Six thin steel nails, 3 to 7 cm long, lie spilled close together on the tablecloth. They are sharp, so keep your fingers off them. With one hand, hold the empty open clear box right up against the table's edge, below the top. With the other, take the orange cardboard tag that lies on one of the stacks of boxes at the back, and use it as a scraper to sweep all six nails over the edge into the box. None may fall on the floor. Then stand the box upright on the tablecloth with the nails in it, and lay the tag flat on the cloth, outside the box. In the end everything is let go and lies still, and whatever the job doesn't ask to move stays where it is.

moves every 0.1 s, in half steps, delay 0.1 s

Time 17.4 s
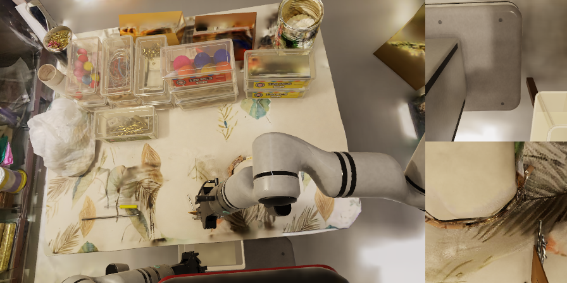C573 R477665253456589489508491401001e565597262 L478686220544590501492503600002e423606170

R507504457492500497500
R506502452492498499500
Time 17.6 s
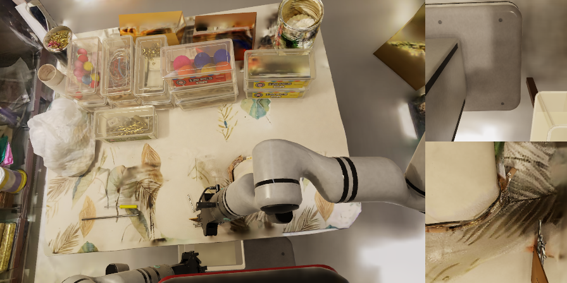C573 R477665248457589486507488401001e565598261 L478686220544590501492503600002e423606170

R508504453494500499500
R508504455494500499500
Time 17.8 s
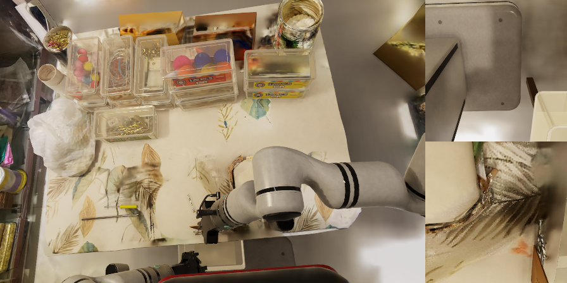C573 R478665244457589485507487401001e565600260 L478686220544590501492503600002e423606170

R508502455492500497500e498500500
R508502453492500497500e498498504
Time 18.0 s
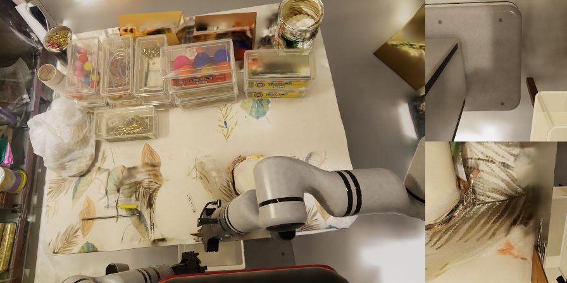C573 R478666240457589483506484401001e565600260 L478686220544590501492503600002e423606170

R507484477
R499462508
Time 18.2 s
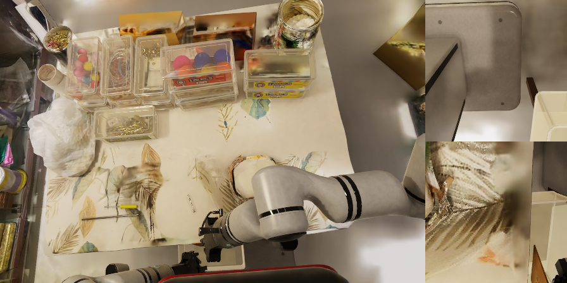C573 R479665236458589481507482402001e565599260 L478686220544590501492503600002e423606170

R506464537506500501500
R511476546508498501500
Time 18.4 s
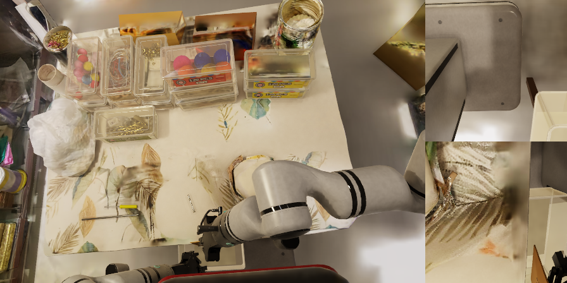C573 R479661238457589482507483402001e565598262 L478686220544590501492503600002e423606170

R513482546508500501500
R509490525
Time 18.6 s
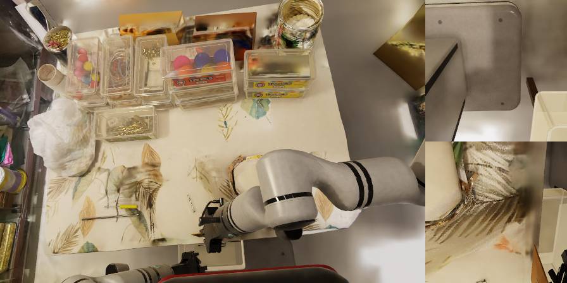C573 R480659243457589484507486401001e566596263 L478686220544590501492503600002e423606170

R506492519
R506490521502498500500
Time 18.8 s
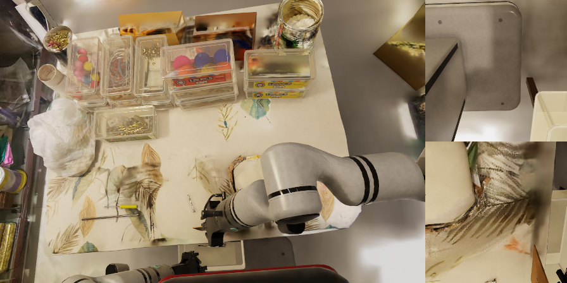C573 R481658246457589485507487401001e567594264 L478686220544590501492503600002e423606170

R505492525
R506494519504500500500
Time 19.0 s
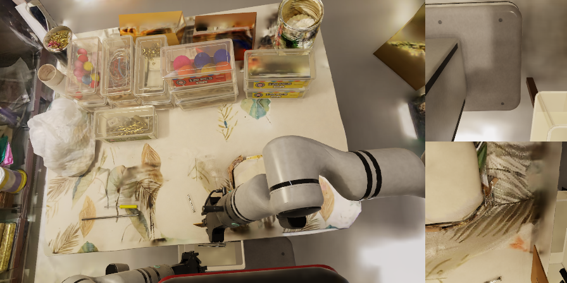C573 R482657248457589486508488401001e568593265 L478686220544590501492503600002e423606170

R504494515
R502494514 Le491500507
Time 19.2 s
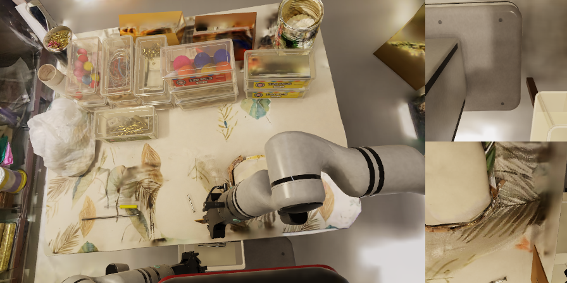C573 R482657250457589487507489401001e569593265 L478686220544590501492503600002e423606171

R503494512 Le491500507
R502494514502500500500
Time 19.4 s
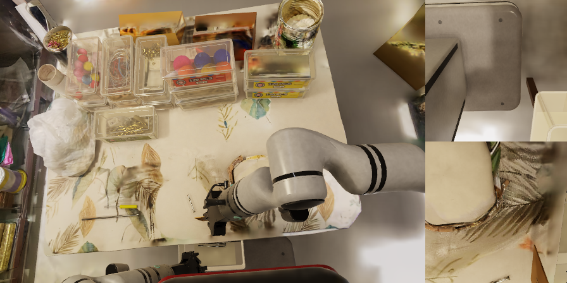C573 R482656251457589487508489401001e569592266 L478686220544590501492503600002e423606171

R503496512
R501498506
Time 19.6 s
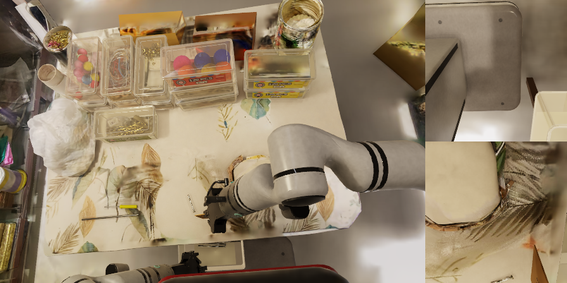C573 R483656253457589488508490401001e569591266 L478686220544590501492503600002e422606171

hold
hold
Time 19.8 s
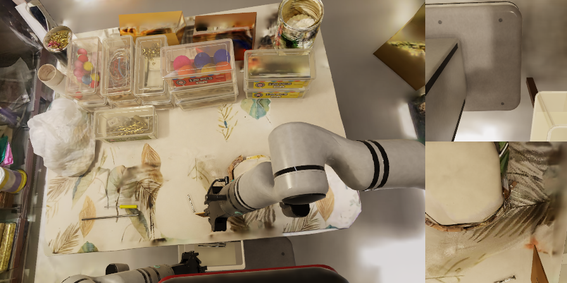C573 R483656253457589488508490401001e569591266 L478686220544590501492503600002e422606171

hold
R484502516502500500500
R468506530506500501500
R453508541508500501500
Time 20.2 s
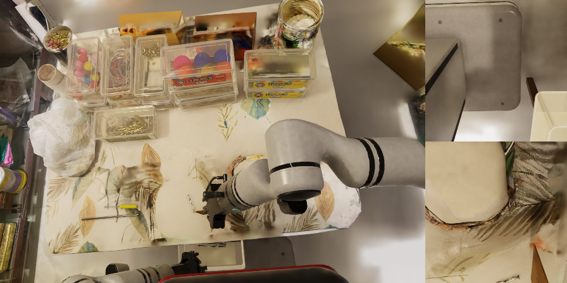C573 R481656255457590489507492401001e568591267 L478686220544590501492503600002e422606171

R446510544506500501500
R460506529
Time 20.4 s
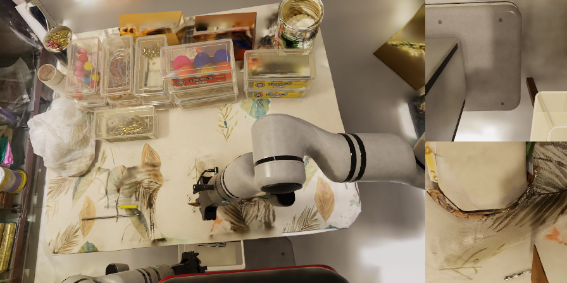C573 R475658261457590492507495400001e563590268 L478686220544590501492503600002e422606171

R463510526504498502500
R455518537506498501500
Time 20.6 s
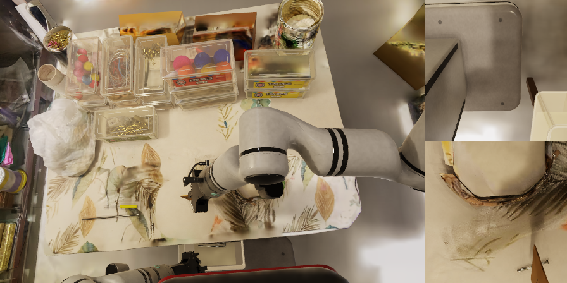C573 R472659264457590493508496400001e559590268 L478686220544590501492503600002e422606171

R466526528
R485532510504500502500
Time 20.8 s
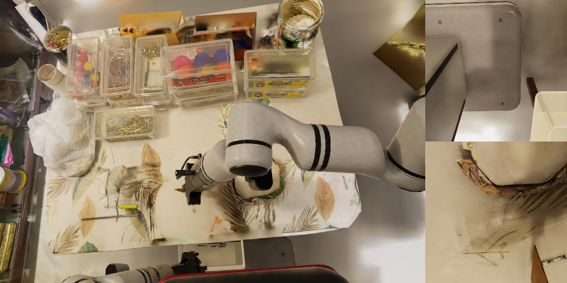C573 R468661268457590495508498400001e556590268 L478686220544590501492503600002e422606171

R498530502
R498520498
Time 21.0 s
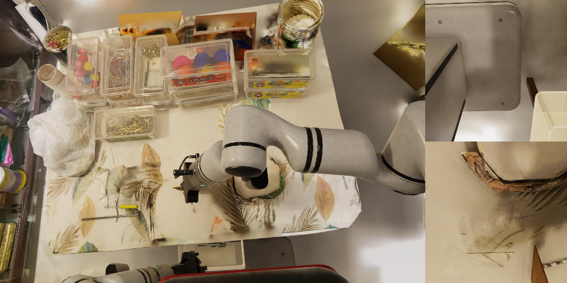C573 R468665268457590496507499400001e556591267 L478686220544590501492503600002e422606171

R499508488498500500500e500494504
R502504480496498500500e501490506
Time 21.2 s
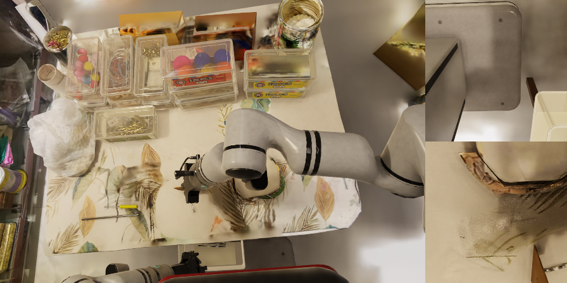C573 R467665268456590496507499400001e556592267 L478686220544590501492503600002e422606171

R506502466494496499500
R507502459494498499500
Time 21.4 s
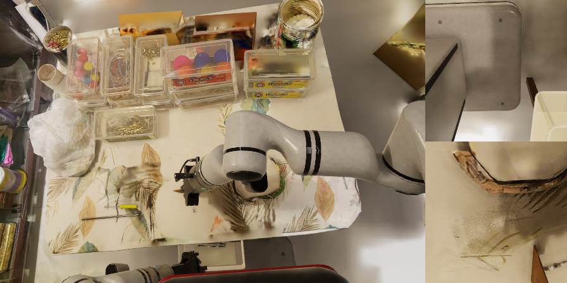C573 R467665266456590495508498400001e556591267 L478686220544590501492503600002e422606171

R510504455492498497500
R509504457494498497500
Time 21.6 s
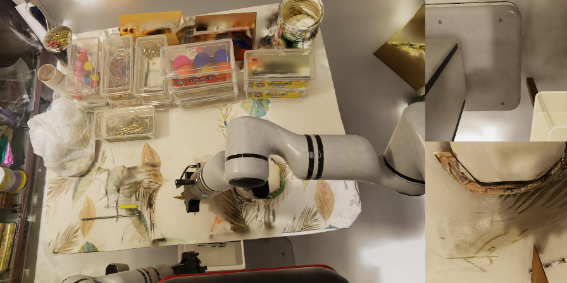C573 R468665262456590493508496400001e556591267 L478686220544590501492503600002e422606171

R510504455494498499500
R510504455494496499500
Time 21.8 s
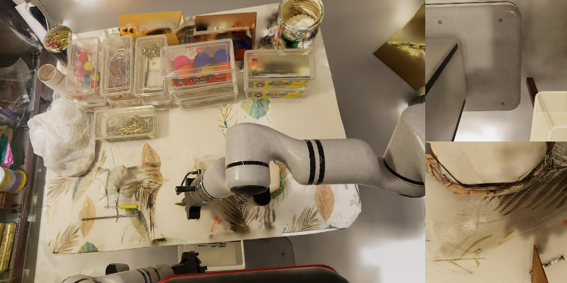C573 R468665258457590491509494401001e557592267 L478686220544590501492503600002e422606171

R511504457492498497500e504498502
R514504455492498497500e504496502
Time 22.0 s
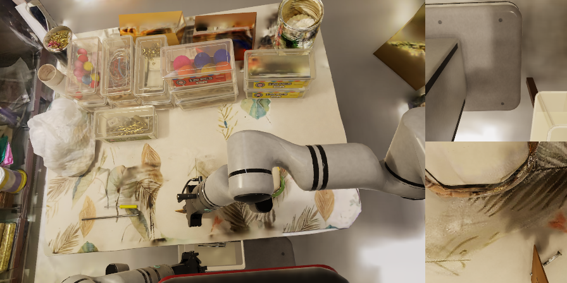C573 R469665254457589489509492401001e557593266 L478686220544590501492503600002e422606171

R516504456494496499500
R514504455494498499500
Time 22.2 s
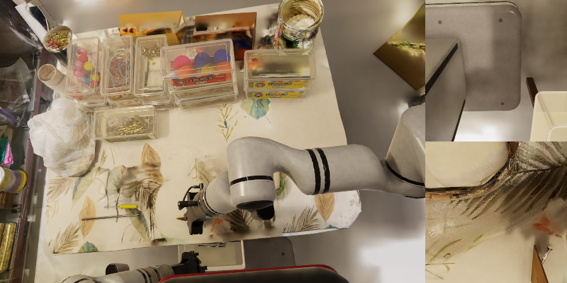C573 R470665250457589486510490401001e557592266 L478686220544590501492503600002e422606171

R513504457494498497500
R514504455492498497500
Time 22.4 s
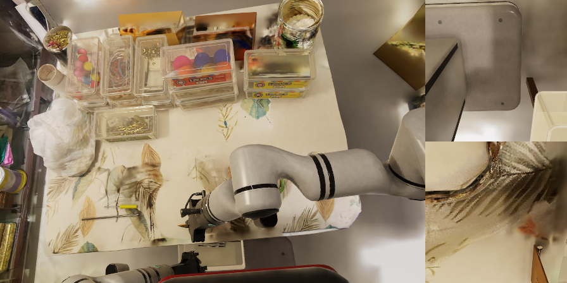C573 R471665246457589485510488401001e558593266 L478686220544590501492503600002e422606171

R512504455492498497500
R511504457494498499500e502500500
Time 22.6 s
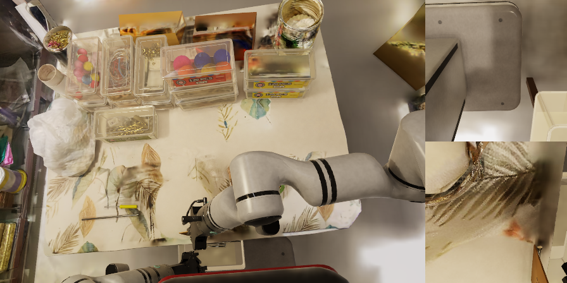C573 R472665242458589482511486402001e558594265 L478686220544590501492503600002e422606171

R513484479496502500500e505486509
R509460509502508500500
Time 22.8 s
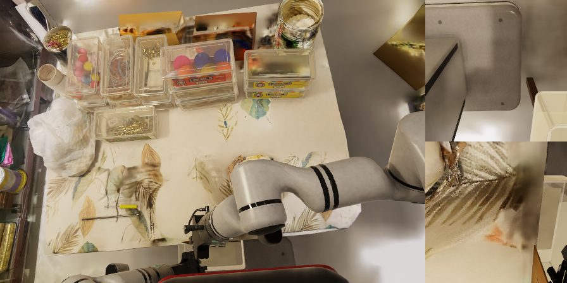C573 R473665237458589480511483402001e559594265 L478686220544590501492503600002e422606171

R522462535506506501500
R535476541506500501500
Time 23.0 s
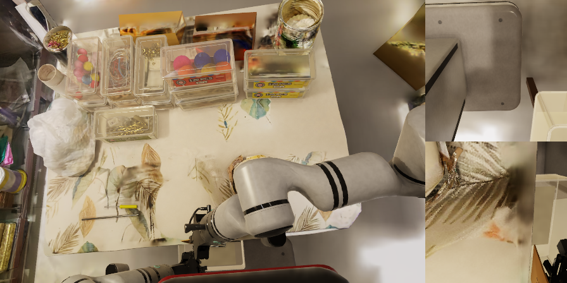C573 R474661239457589482508484402001e560592267 L478686220544590501492503600002e422606171

R537486543506502499500
R523490525
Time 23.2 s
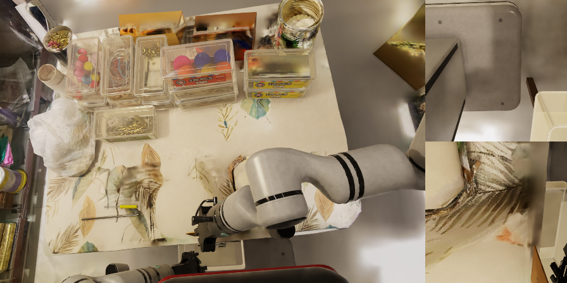C573 R478659243457589484508486401001e564589268 L478686220544590501492503600002e422606171

R518492518
R518492518502500500500
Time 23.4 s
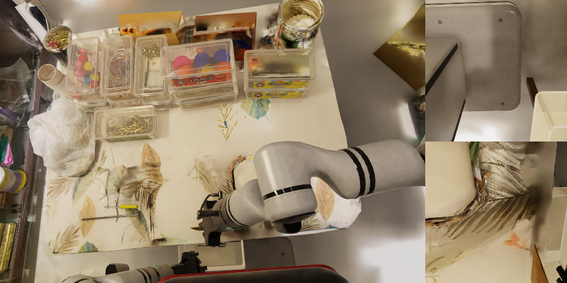C573 R480658246458589485508487401001e566588269 L478686220544590501492503600002e422606171

R518492520
R514492516
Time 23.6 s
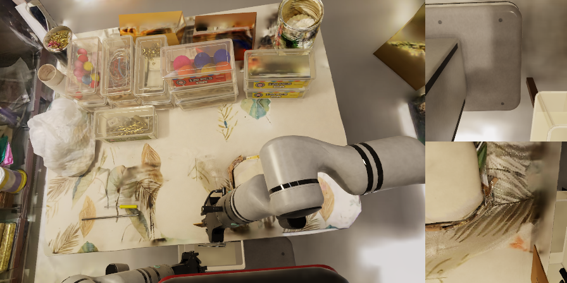C573 R482657248457589486508488401001e569587269 L478686220544590501492503600002e422606171

R511494511
R509496509502500500500
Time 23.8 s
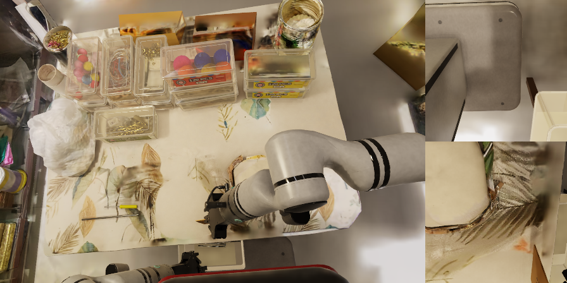C573 R483656249458589486507488401001e570586269 L478686220544590501492503600002e422606171

R509496509
R511496511
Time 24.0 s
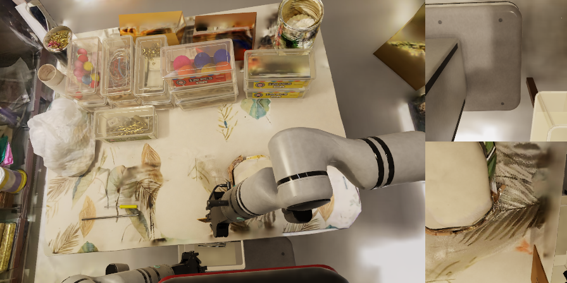C573 R484656250457590487507489401001e571586269 L478686220544590501492503600002e422606171

R511496511
R505496505
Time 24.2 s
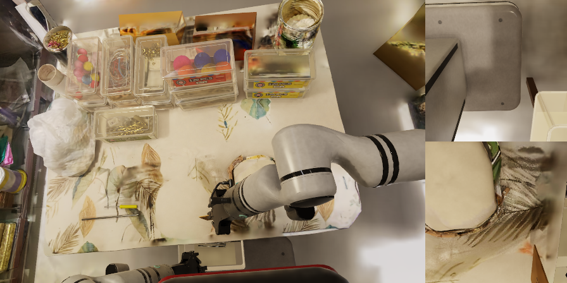C573 R485655252458590487508489401001e572585269 L478686220544590501492503600002e422606171

hold
hold
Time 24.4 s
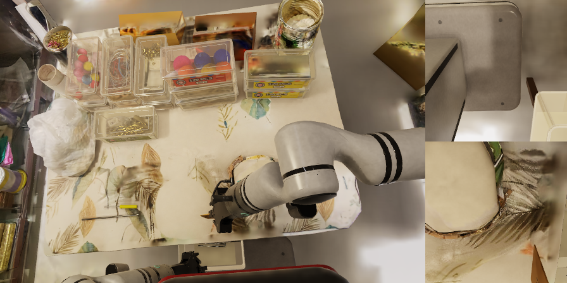C573 R485655252457590487508489401001e572585269 L478686220544590501492503600002e422606171

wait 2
R522500521512500501500 L490484499
R541500541520498502500 L478470495
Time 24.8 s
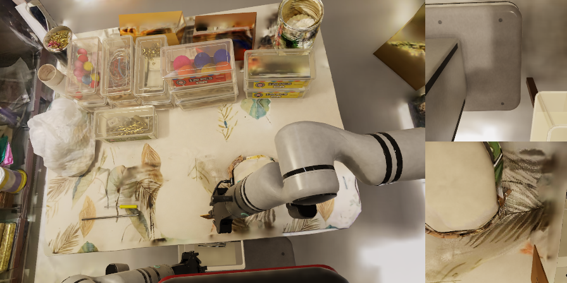C573 R486655252457590488508491401001e573584269 L477686220544590501493503600002e422606171

R554502553524498503500 L471464492500502498499
R554500555524498503500 L467466490500502496499
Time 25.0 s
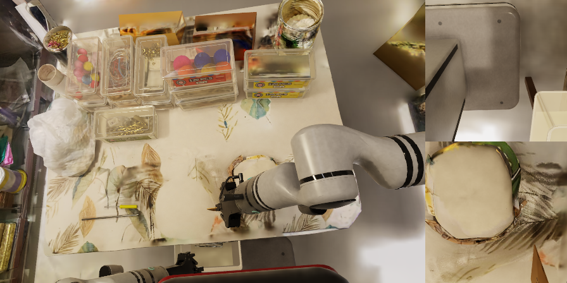C573 R491655258456590497509501400001e580583268 L474681220545589502493502600002e419603170

R556500555524498503500 L467466488500500496499
R536500537514500502500 L477480487
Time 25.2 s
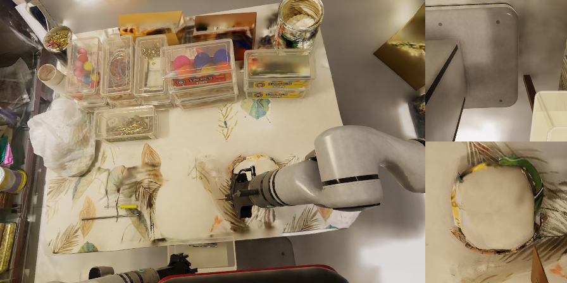C573 R495655262455589502510507401001e585582266 L472678220546589502493501600002e416601169

R538502535514500502500 L475478487498502496499
R543498544520498504500 L470466484499502492499
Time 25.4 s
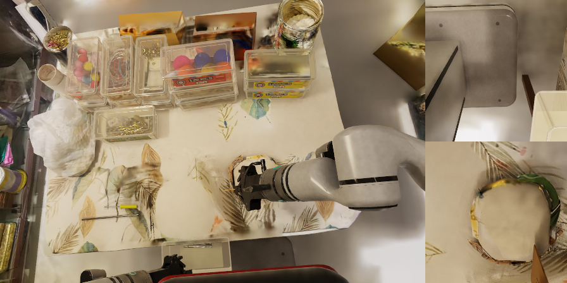C573 R499654266454589507510513401001e590581264 L470676219547588503492501600002e414598167

R558502553524500503500 L462460481499502494499
R538502535516500502500 L474474483e486472484
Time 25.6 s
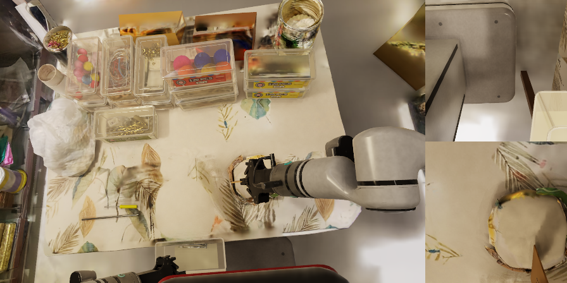C573 R504654271453587513511521403001e595580261 L466672219550587504492500600002e411595166

R538502533514500500500 L476476483498502496499e490474485
R545498544520496502500 L474468483499500494499
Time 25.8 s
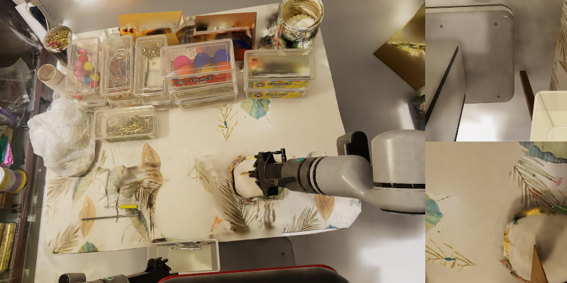C573 R508654275452586518511526404001e600579257 L463669219551586504493499600002e409592165

R558500553524498503500 L466464482497500494499
R540502535514502502500 L478476483
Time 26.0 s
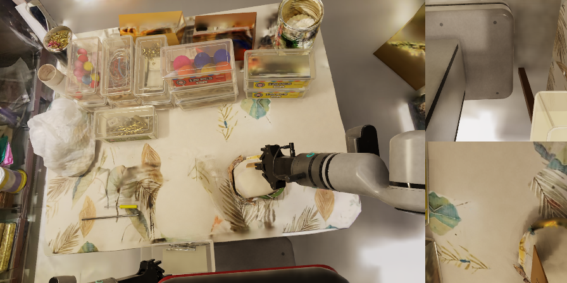C573 R512654279450583524512534407001e604577253 L460666218553585505492499600002e407588163

R540504533516500502500 L484484502
R547502542524496503500 L488482519
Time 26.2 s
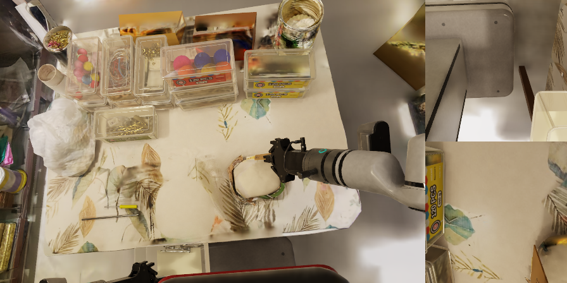C573 R516654283450581529512539409001e608576249 L458663218554584505492499600002e405585163

R559508545522500501500 L487482525
R548514532524500503500 L493492537498502504499
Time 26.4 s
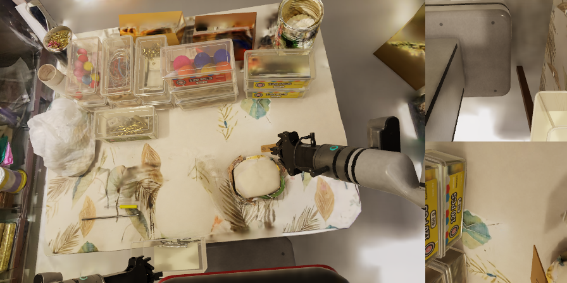C573 R521654288448578535513547413001e612575244 L456661221554584505492499600002e402586166

R543518523526498503500e524528422 L501500555497502506499
R536520517522498503500 L507500557501506506499
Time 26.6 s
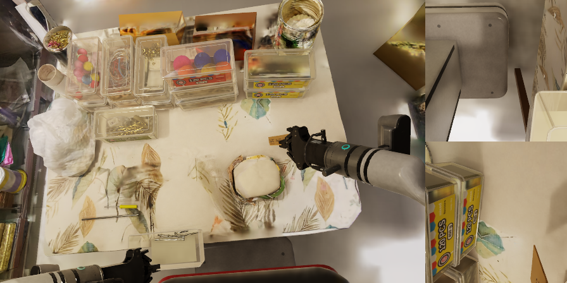C573 R525655291447574542513556418001e614576237 L456661226552585505490500600002e399588171

R533522514524500505500 L507500557499506506499
R531524510526498505500 L507502561497504506499
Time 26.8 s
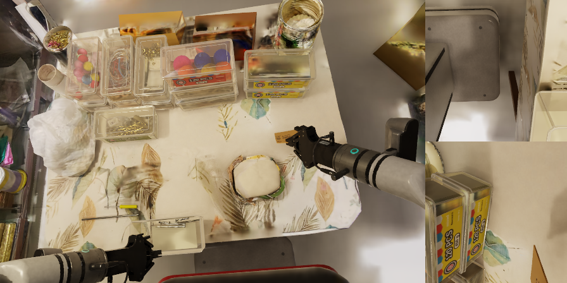C573 R529657293446569548513563423001e616579230 L456661233550587505491499600002e397591180

R530526504522500505500 L507502559499504506499e498532580
R529524508526498505500 L507502555499504506499e505530577
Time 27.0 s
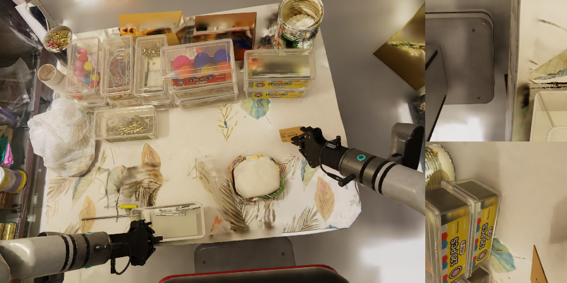C573 R533659294445564554513570430001e616583222 L456661240548588505491499600002e396594188

R527524507528498505500 L508504553497504506499
R526524505522498505500 L507502545498504504499
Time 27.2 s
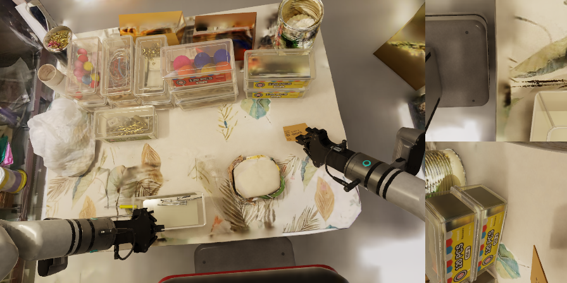C573 R536661296443557559512577437001e615586216 L457661246546589505491499600002e396597196

R520522504519498506500 L505512525
R517520506518498504500 L503522508498502502499
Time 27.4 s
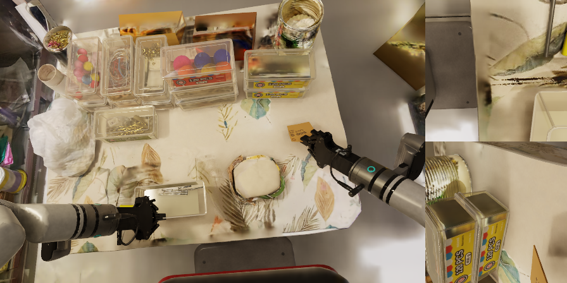C573 R539664296442552563511582443001e613589212 L457662251545589505492499600002e397598201

R514520504514498504500 L502522502
R506510503510498501500 L502512498
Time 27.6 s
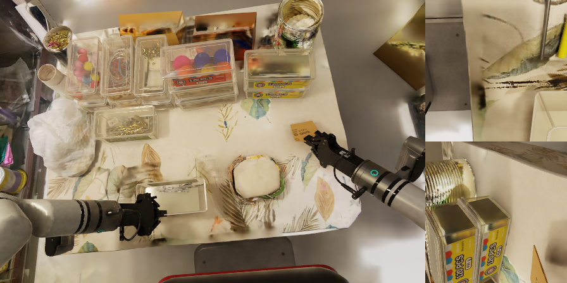C573 R541666297441547565511585448001e611592210 L457664253545589505491499600002e397599203

R500512500 L503512494
R496512500 L503516490
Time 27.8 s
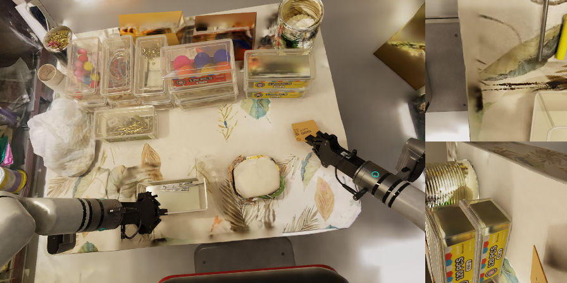C573 R541667297441545566511586451001e610594209 L457665253544589505491499600002e398599203

R498514500 L501516490
R496514500 L501516490
